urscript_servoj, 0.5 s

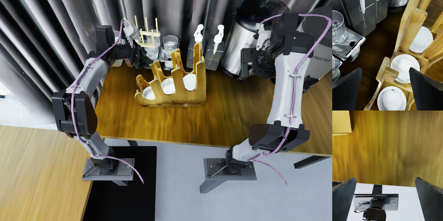R joints -11 84 111 -87 -4 -10, 274 -321 311, 50 -2 -87, 0 -100 2, 87. L joints -5 95 82 -13 57 17, 422 97 278, 40 -88 -23, -90 -43 8, 69. Camera -198 7 861, 50 1 -86, 0 -100 -1
servoj([-0.1839, 1.4726, 1.9292, -1.5105, -0.0754, -0.1768]) # right
rq_move(0) # right
servoj([-0.0958, 1.6538, 1.4372, -0.2289, 0.9986, 0.2999]) # left
rq_move(53) # left

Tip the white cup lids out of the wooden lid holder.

servoj([-0.1320, 1.7361, 1.4052, 0.0066, 1.1621, 0.2530]) # left
rq_move(62) # left
